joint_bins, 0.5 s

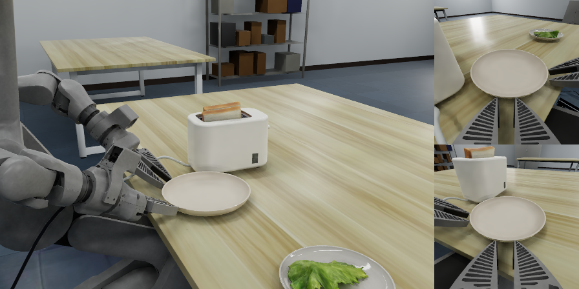R joints -146 -43 -13 -142 16 -13 -17, 290 -88 30, 77 36 -53, 42 -91 0, 30. L joints 132 24 1 -142 4 33 -34, 328 57 30, 55 -59 -58, -73 -68 0, 29. Camera 37 -877 483, 41 85 -34, 90 -43 0

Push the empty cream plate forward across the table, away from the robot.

152 139 134 137 143 118 129 66 101 110 155 144 136 134 150 66
